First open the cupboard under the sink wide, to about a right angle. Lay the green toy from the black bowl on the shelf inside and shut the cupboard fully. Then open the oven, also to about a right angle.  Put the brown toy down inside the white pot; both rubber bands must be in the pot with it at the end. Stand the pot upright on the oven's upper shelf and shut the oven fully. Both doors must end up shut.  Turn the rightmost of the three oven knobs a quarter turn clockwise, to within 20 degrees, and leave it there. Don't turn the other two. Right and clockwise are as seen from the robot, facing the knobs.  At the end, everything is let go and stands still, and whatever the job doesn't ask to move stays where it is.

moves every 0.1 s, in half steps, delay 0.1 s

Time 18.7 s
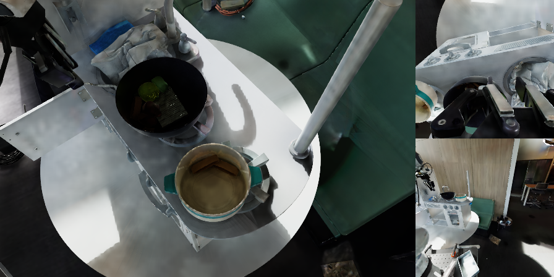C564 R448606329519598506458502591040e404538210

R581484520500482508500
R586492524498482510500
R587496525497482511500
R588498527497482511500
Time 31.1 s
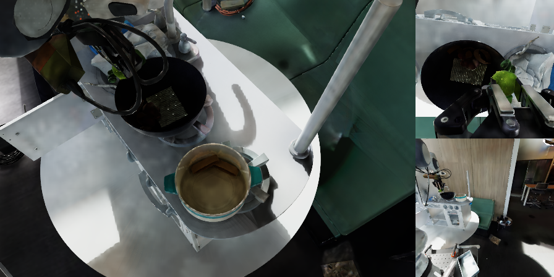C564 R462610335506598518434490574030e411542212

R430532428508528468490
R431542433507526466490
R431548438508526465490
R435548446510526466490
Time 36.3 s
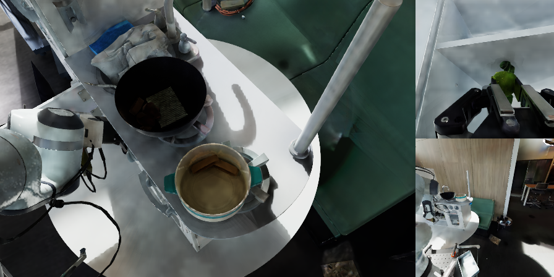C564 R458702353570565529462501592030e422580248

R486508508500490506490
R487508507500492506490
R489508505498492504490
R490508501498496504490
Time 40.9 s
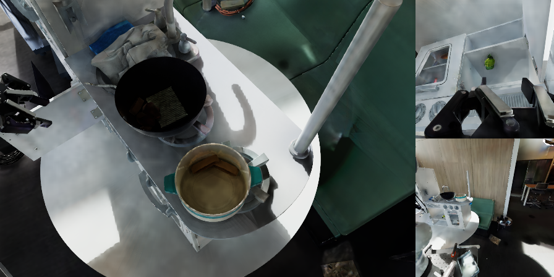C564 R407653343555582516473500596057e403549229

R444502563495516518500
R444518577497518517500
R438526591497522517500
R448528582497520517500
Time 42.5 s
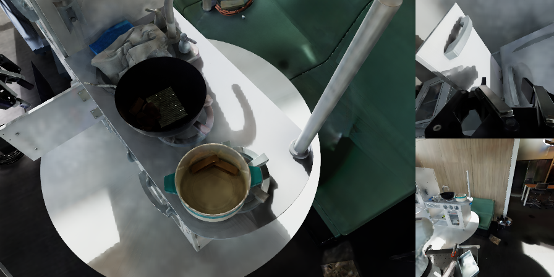C564 R385673364547588502490503599057e393577254

R530512450506486500500
R542502431507482499500
R552496421506480497500
R559494414506478497500
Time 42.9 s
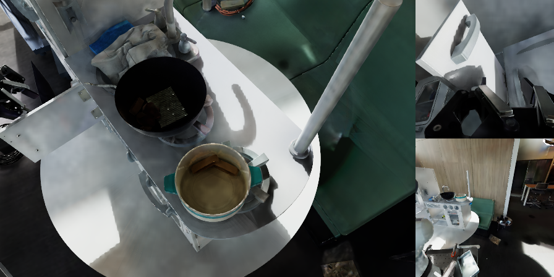C564 R389675358548587507481502598057e397571250

R562494417506480497500
R562494426506480497500
R569492433506478497500
R574492439506476497500
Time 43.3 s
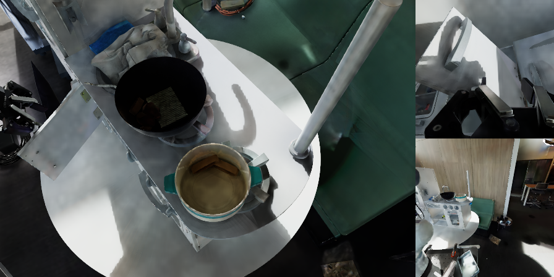C564 R399675348550586513472502596057e402560242

R557492458506480500500
R555492468504482502500
R553492478504482502500
R566492485506478500500
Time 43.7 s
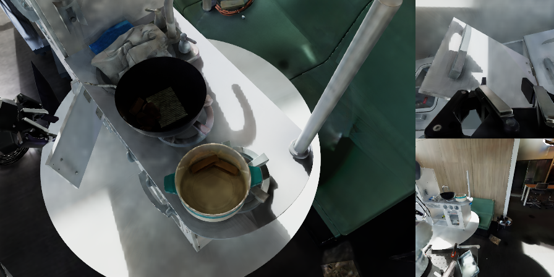C564 R408675341550585517463502593057e406554235

R581492490507476499500
R586492496507476499500
R588492500506478500500
R578490510506478500500
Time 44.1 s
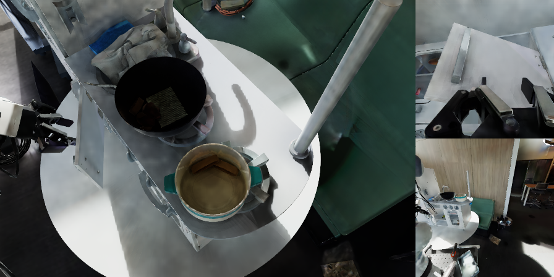C564 R421676339550583524454502589057e408552231

R569490518506480500500
R557490523506482500500
R547492527504484502500
R539492530504486502500
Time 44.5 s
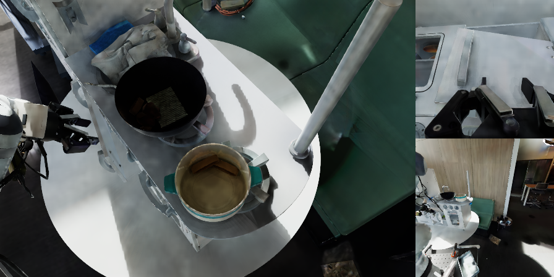C564 R431675340549583528447503584057e411551229

R529492531506488503500
R523492533506490503500
R520494533506492503500
R520496536506492503500
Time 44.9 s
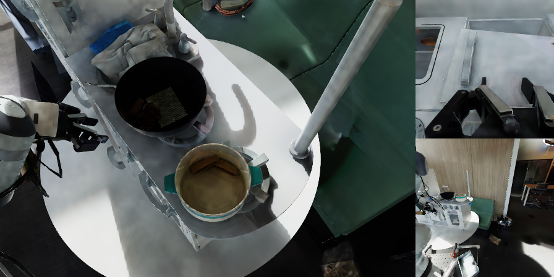C564 R435675341548582530443503582057e413551228

R520496536506492503500
R520500536505494506500
R520502536505494506500
R516504534505494506500
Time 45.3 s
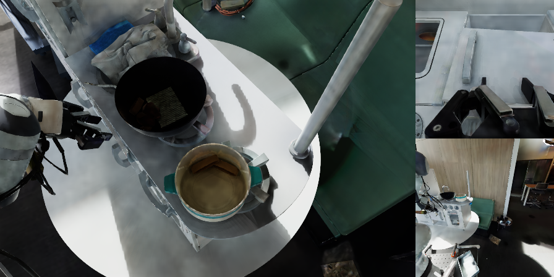C564 R437674342548582531442503581057e413551228

R512506533505496506500
R505506531505496506500
R502508531505496506500
R502508531505496506500
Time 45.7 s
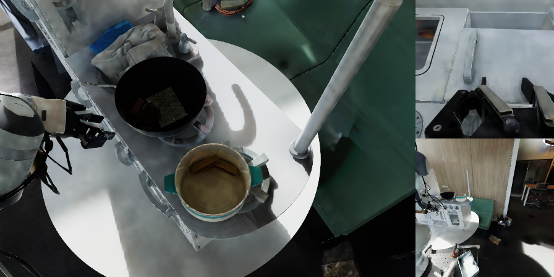C564 R438673342548581532441503581057e414551228

R503508530505496506500
R505508526504498504500
R505506520
R508500514
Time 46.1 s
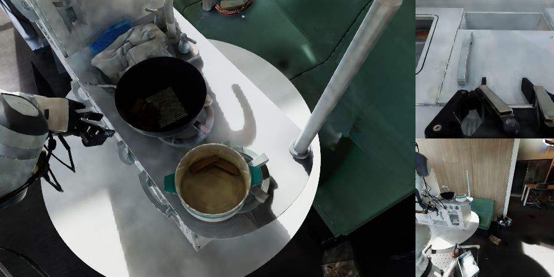C564 R437675344546582534440501580057e415552229

R509496513
R511492512
R511492512
R512492510
R493474487501502501495
R474454464500504503495
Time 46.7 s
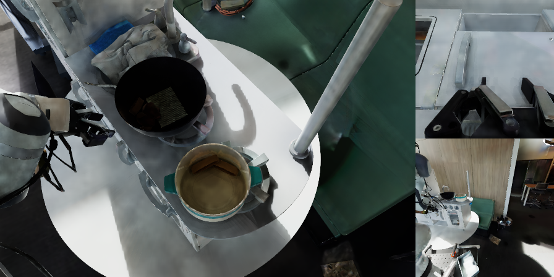C564 R437675344545582534440500580056e415552229

R467428441495512515500
R462404418489520527500
R465396404485524533500
R472396397485526536500
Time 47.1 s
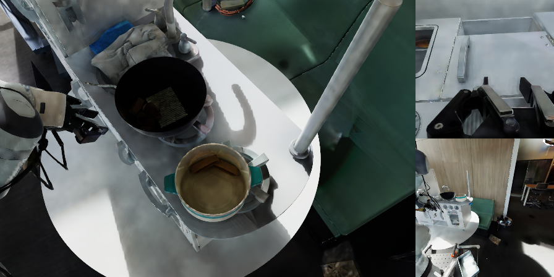C564 R434666342537588530446494584052e412548223

R481410386486526538500
R487424378489528538500
R496442367496526537500
R502454361505524534500
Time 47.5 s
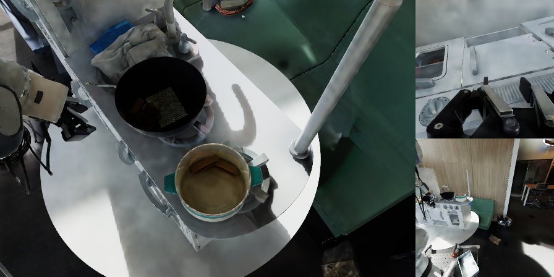C564 R434651333519595525460484590052e406540212

R497472380505518523500
R502480380514516517500
R504486378521516519500
R500492395517514515500
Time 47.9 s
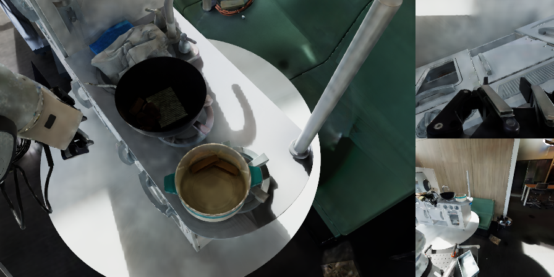C564 R437646322506594533471470591052e397535202

R512492387521516513500
R514490386526516514500
R502496405522512512500
R503496401524512511500
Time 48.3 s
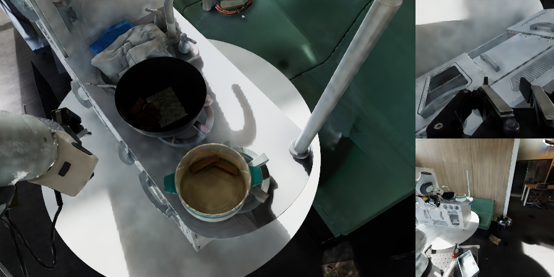C564 R443644311501589545480456587052e389533195

R502496402528512515500
R506498398536514518500
R512500393540514520500
R512504396545514518500
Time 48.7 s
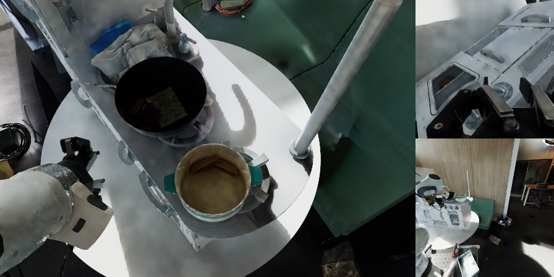C564 R449643300499580560490440580052e386532188

R506506404546512520500
R501508417550512519500
R501510425552512517500
R502520438556512513500
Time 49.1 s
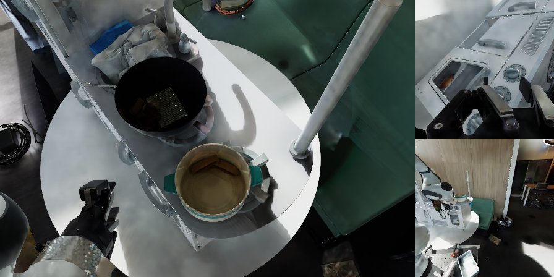C564 R456646287500565576500424565052e387532183

R506530448556512510500
R511548465556514505500
R518568481554516502500
R510560493540512501500
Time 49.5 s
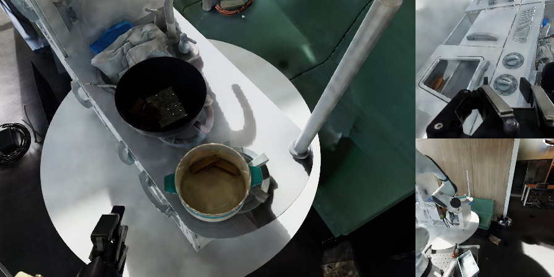C564 R460651280505542590505409542052e394532184

R513572505535512497500
R514574515537514496500
R515566519536514494500
R522574529533514494500
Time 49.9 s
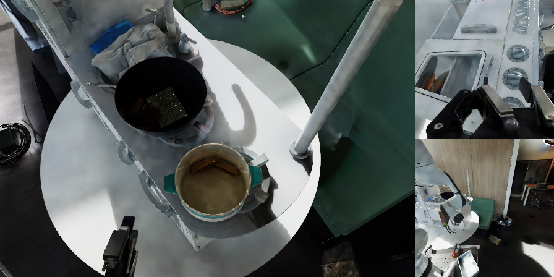C564 R463661280511527596504404526052e409536195

R528576542531514495500
R525562545527512497500
R519546556520508498500
R514528561514506500500
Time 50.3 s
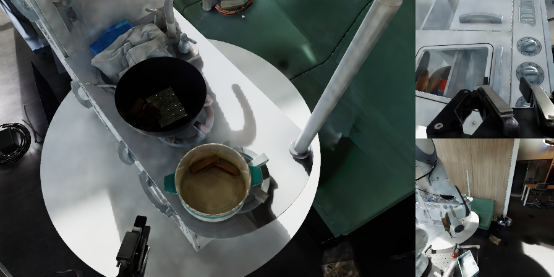C564 R467672284517516597501401516052e424545207

R506506565513504502500
R500492555510502502500
R494486547510502502500
R493486539508502503500
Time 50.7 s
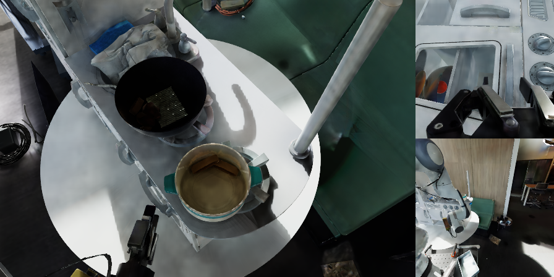C564 R470675291518513597501401513052e429550213

R493488534507502504500
R491490531506502503500
R489492529504502504500
R489492529504502504500
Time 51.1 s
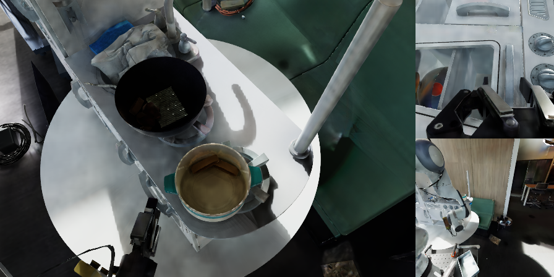C564 R471674295518512598500401512052e430551214

R489494529504502504500
R489494527503502506500
R488494519503502506500
R487494515503504506500
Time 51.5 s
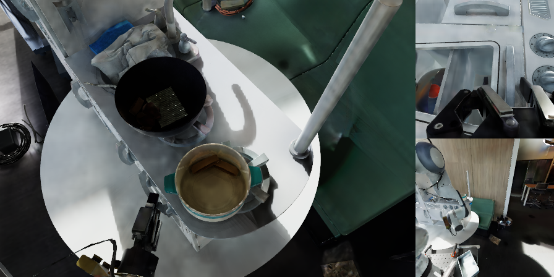C564 R471674297518511598499401511052e430552215

R487492512503504506500
R486492511503504506500
R484492509503502506500
R484492507
